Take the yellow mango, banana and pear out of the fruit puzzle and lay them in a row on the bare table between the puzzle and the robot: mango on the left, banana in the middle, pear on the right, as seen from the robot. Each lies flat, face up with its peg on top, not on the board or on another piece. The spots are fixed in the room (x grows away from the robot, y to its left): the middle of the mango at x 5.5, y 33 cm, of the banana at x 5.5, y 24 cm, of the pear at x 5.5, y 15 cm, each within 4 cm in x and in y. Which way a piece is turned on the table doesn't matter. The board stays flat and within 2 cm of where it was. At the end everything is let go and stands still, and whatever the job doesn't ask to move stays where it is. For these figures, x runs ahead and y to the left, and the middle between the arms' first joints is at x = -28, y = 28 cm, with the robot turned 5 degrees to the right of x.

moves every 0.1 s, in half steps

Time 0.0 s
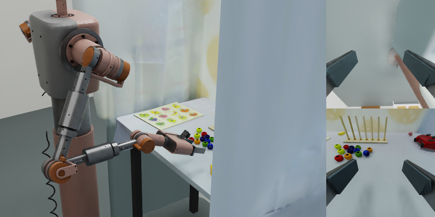C524 R535705614579539548552500415078e412676526 L442703801497600500555501416078e388682775

R494500517
R489498533
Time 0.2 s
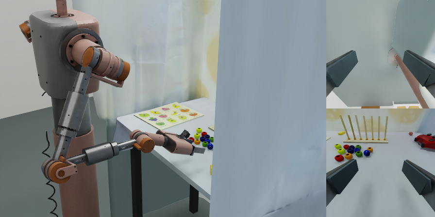C524 R534705616579539548552500415078e412677529 L442703801497600500555501416078e388682775

R483498555499494502500
R478496566496488502500
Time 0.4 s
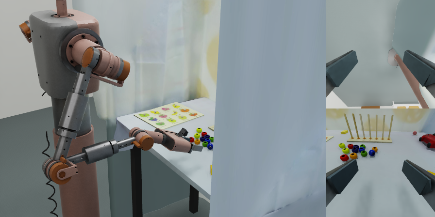C524 R532705622577541549554499416078e412679532 L442703801497600500555501416078e388682775

R479496569496486502493
R479496569496486502493
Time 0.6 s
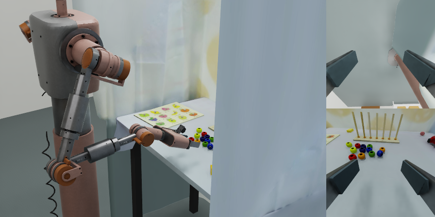C524 R531705627574542552558499418074e413681534 L442703801497600500555501416078e388682775

R477496573496484502494
R477494573496484502500
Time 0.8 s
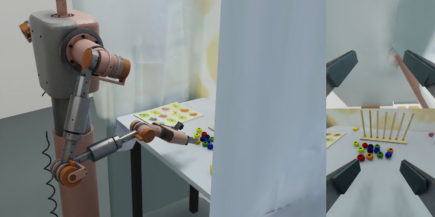C524 R528706636570545556563498422070e417685538 L442703801497600500555501416078e388682775

R478496571495484504495e523528542
R478496571495484504500e523528547
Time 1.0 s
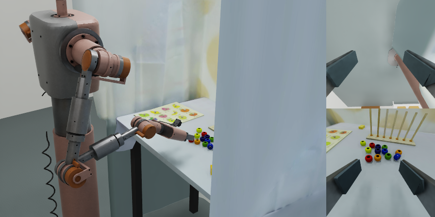C524 R526706641567547558567496426067e418687541 L442703801497600500555501416078e388682775

R479494572497484505495
R479494572498484503500
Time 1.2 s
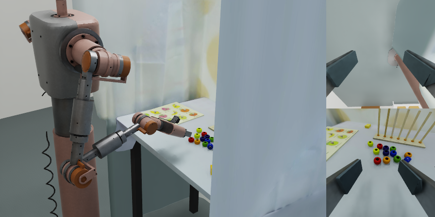C524 R523705650562550561572496431063e422690547 L442703801497600500555501416078e388682775

R478496571496484502495
R475498571495484504495
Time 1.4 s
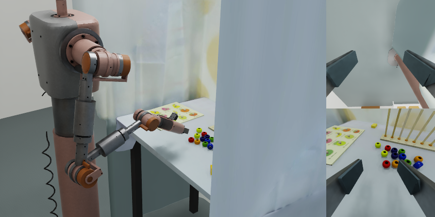C524 R520705657557552564576497435060e426692551 L442703801497600500555501416078e388682775

R477496573495484504494
R479496572496484502500
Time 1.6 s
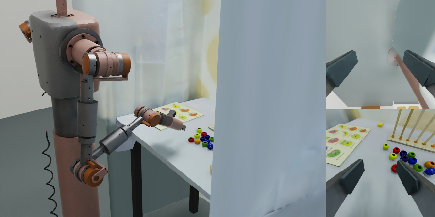C524 R518705664552554566580496440056e429694556 L442703801497600500555501416078e388682775

R479496569496486502495e525516560
R479496569495486504500e526514561
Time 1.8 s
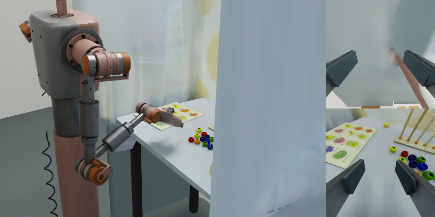C524 R515705671548556567583496444053e432696562 L442703801497600500555501416078e388682775

R478496571495484504495
R479496569496484502500
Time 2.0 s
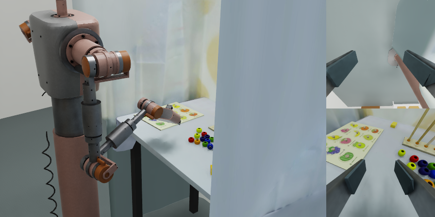C524 R513705678543558569586496449050e435697568 L442703801497600500555501416078e388682775

R478496571495484504495
R478496571495484504500
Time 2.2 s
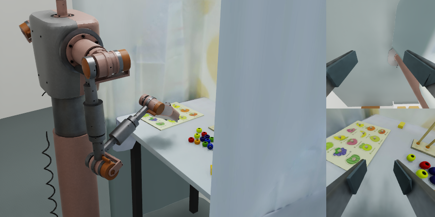C524 R511705685538560570589497454046e439698574 L442703801497600500555501416078e388682775

R478496571496484502495e556506546
R478498571495486504500e563504543
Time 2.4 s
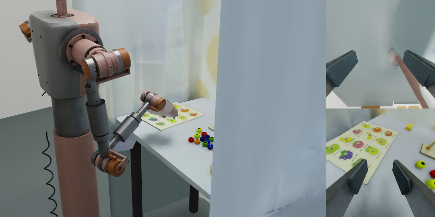C524 R508705693533562571591497459043e444698579 L442703801497600500555501416078e388682775

R478496571493484503495
R481496570496484502500
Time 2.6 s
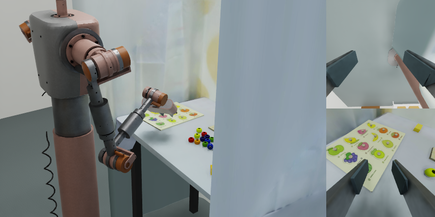C524 R506705699529564571594497465040e449698584 L442703801497600500555501416078e388682775

R478496571496484502495
R478498571495484504495e565490547
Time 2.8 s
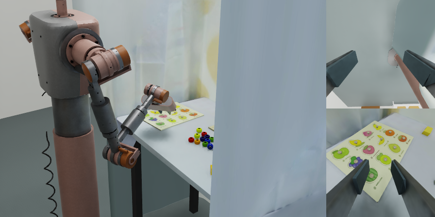C524 R503705707523566572595499470037e454697590 L442703801497600500555501416078e388682775

R478496571495484504490e575488546
R480498567494484501492
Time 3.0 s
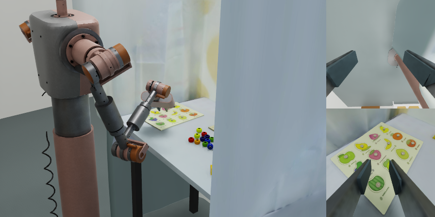C524 R501705714518568571597499476030e460696595 L442703801497600500555501416078e388682775

R479500569493484503500
R478500571495484504500e558476552
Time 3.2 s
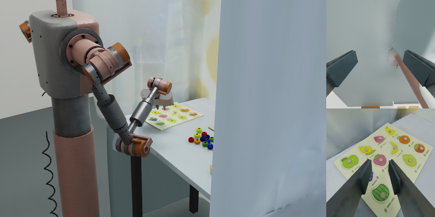C524 R498706721513570571598500482029e464694600 L442703801497600500555501416078e388682775

R480504567498490503500e554478542
R482506568498494499500
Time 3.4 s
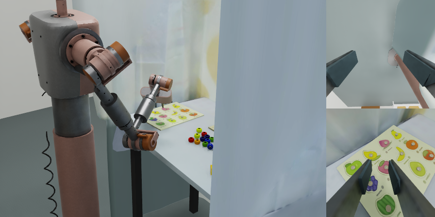C524 R496706727510571570599501485029e469691605 L442703801497600500555501416078e388682775

R481510561
R481508554e528482531
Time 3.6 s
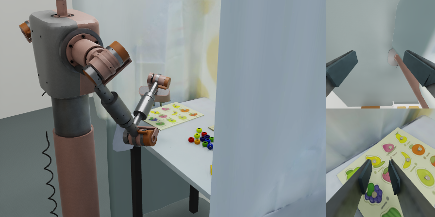C524 R494707734509571570599501486028e470690609 L442703801497600500555501416078e388682775

R486510543e537482520
R495506523
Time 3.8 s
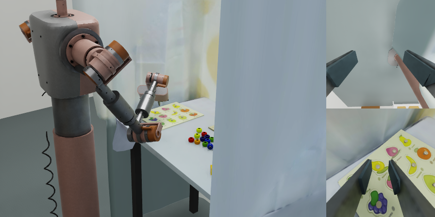C524 R492708737509571570599501486028e473688611 L442703801497600500555501416078e388682775

R498510515
R496512518e526490504
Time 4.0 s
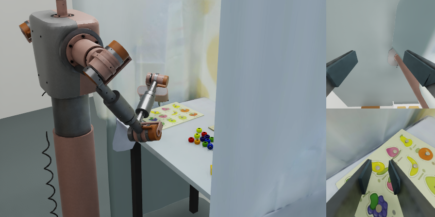C524 R492709738509571570599501486028e473688611 L442703801497600500555501416078e388682775

R496514518e535488505
R501510514
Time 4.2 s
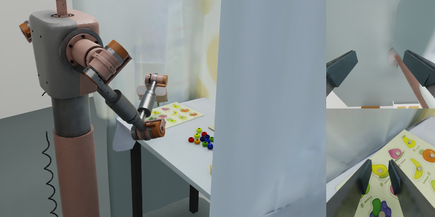C524 R491710741509571570599501486028e477687612 L442703801497600500555501416078e388682775

R501508510
R500510504
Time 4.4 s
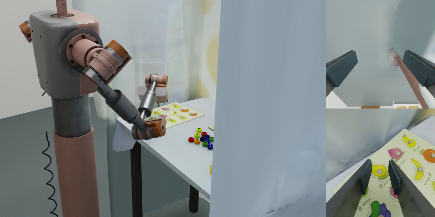C524 R491711741510571570599500486028e478686612 L442703801497600500555501416078e388682775

R501512503e529494494
R501514503e535492493
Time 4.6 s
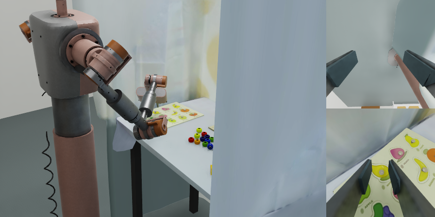C524 R491712742509571570599501486028e480686612 L442703801497600500555501416078e388682775

R503514502
R503508499
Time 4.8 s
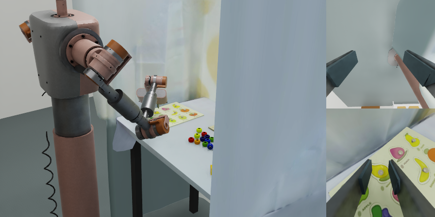C524 R491714742510571570599500486028e481685612 L442703801497600500555501416078e388682775

hold
hold
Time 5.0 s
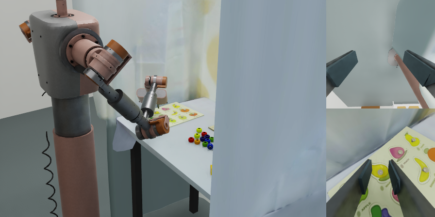C524 R491714742510571570599500486028e481685612 L442703801497600500555501416078e388682775

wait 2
R503520499
R501536498
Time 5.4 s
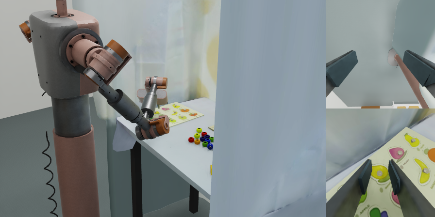C524 R492715742510570570599500486028e481686611 L442703801497600500555501416078e388682775

R500534496
R502518497499500502477e513498494
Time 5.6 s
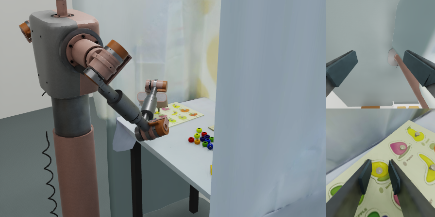C524 R491719742510571570599501486020e481686610 L442703801497600500555501416078e388682775

R501504498500500500477e515496498
R500500500500500500495
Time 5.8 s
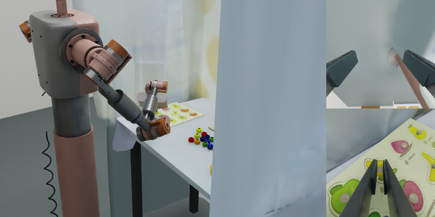C524 R491719742509571570599501486009e482686610 L442703801497600500555501416078e388682775

hold
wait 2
R500492500
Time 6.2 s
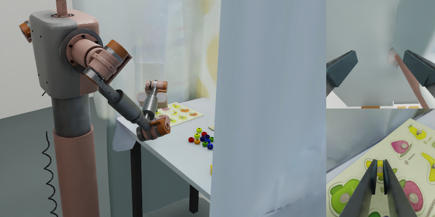C524 R491719742509571570599501486009e482686610 L442703801497600500555501416078e388682775

R500482500
R500466500
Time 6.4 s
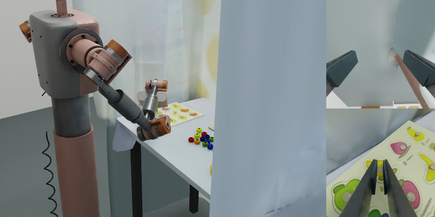C524 R491717741509571570599501486009e483685610 L442703801497600500555501416078e388682775

R502456501e530484509
R502470501e525486506
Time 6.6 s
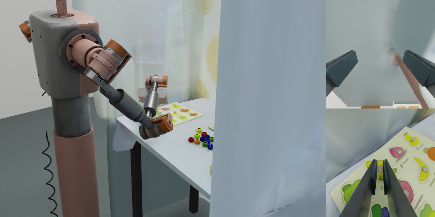C524 R491713742509571570599502485009e485684611 L442703801497600500555501416078e388682775

R502490501
hold
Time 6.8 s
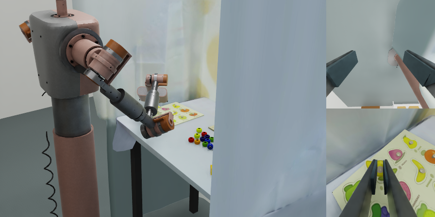C524 R491711742509570571599502486009e486684611 L442703801497600500555501416078e388682775

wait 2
R482500484
R463500465
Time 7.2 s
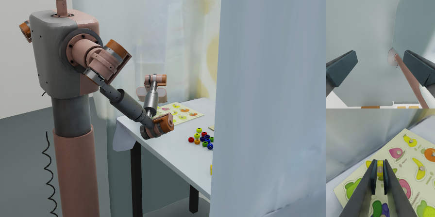C524 R489711740509570570599501485009e485685610 L442703801497600500555501416078e388682775

R455502458
R455502458
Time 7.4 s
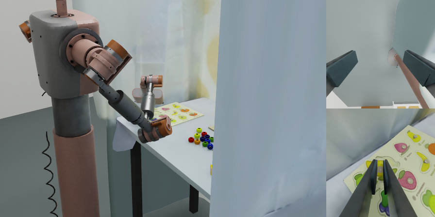C524 R486711737509570570599501486009e484687607 L442703801497600500555501416078e388682775

R455500458e495514469
R453500457e498512468
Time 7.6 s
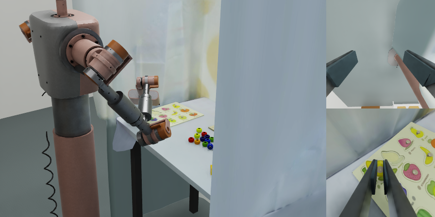C524 R480711731509570570599502485009e483689603 L442703801497600500555501416078e388682775

R457502459
R455502458
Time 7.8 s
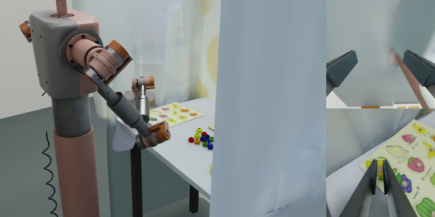C524 R476712727509570570599501486009e482690600 L442703801497600500555501416078e388682775

R455500458
R453502457
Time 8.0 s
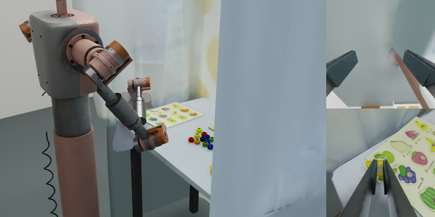C524 R471712723509570570599501485009e479692597 L442703801497600500555501416078e388682775

R457506459
R463510465
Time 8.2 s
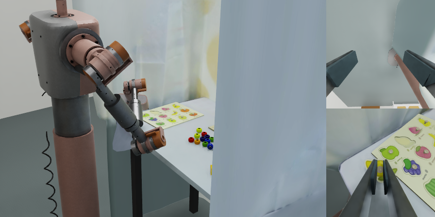C524 R467712719509570570599501486009e477693594 L442703801497600500555501416078e388682775

R472508473
R481514481
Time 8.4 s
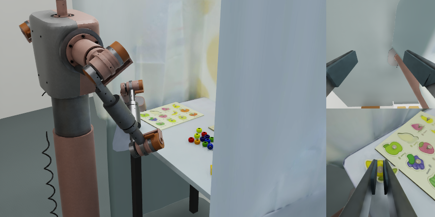C524 R465713717509570570599501486009e476694592 L442703801497600500555501416078e388682775

R487518487
R487518490
